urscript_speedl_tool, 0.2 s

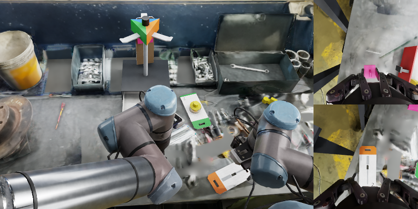R 306 805 343, -1 100 0, -45 0 90, 74. L 24 791 370, 0 100 0, -28 0 96, 40. Camera 847, 3 81 59, 100 -3 0

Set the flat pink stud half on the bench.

speedl(in_tool([0.000, 0.000, 0.000, 0.00, 0.00, 0.00]), a=5) # right
rq_move(37) # right
speedl(in_tool([0.003, 0.001, 0.051, 0.00, 0.00, 0.00]), a=5) # left
rq_move(255) # left
